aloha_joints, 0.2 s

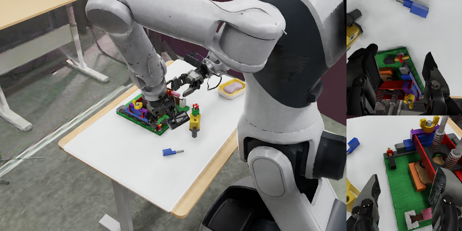R joints -7 -57 -57 -80 -21 -4 -50, 369 -59 119, 28 92 -26, 96 -29 0, 69. L joints -24 -64 62 -109 131 -13 19, 289 151 128, -10 -21 -97, 39 89 -23, 55. Camera -219 846 883, 43 -64 -64, -83 -56 0
[-0.424, -1.124, 1.085, -1.907, 2.279, -0.221, 0.325, 0.45, -0.126, -0.988, -1.003, -1.398, -0.373, -0.078, -0.870, 0.58]

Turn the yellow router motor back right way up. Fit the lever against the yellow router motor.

[-0.318, -1.107, 1.088, -1.758, 2.232, -0.110, 0.417, 0.45, -0.123, -1.034, -1.035, -1.305, -0.480, -0.194, -0.935, 0.58]
